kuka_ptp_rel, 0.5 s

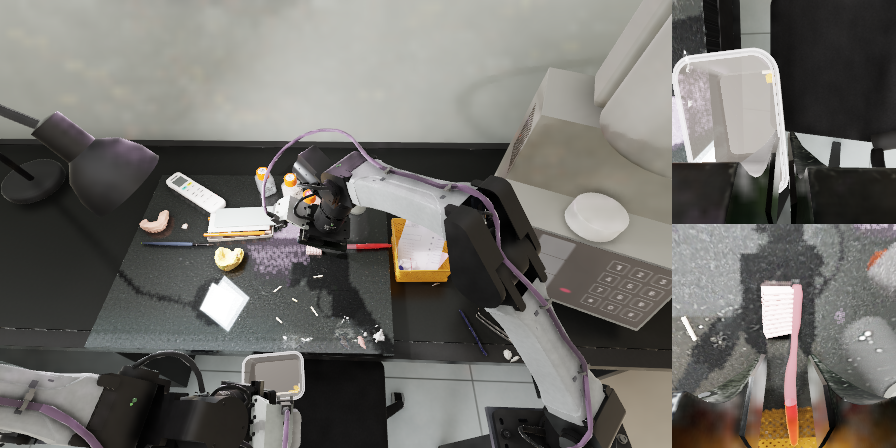R joints 46 141 119 -52 -11 -42, 350 -22 17, 5 32 -95, 100 -1 5, 34. L joints -93 89 37 -2 -17 6, 34 75 29, 25 -58 -77, -95 -2 -30, 6. Camera -51 -62 663, 58 4 -81, 4 -100 -2

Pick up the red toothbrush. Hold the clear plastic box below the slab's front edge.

R: PTP_REL {A1 -0.15, A2 0.15, A3 0.48, A4 -0.34, A5 -0.11, A6 0.00}
R: GRIP(34.7)
L: PTP_REL {A1 0.98, A2 15.05, A3 -1.55, A4 17.35, A5 0.57, A6 0.71}
L: GRIP(0.0)
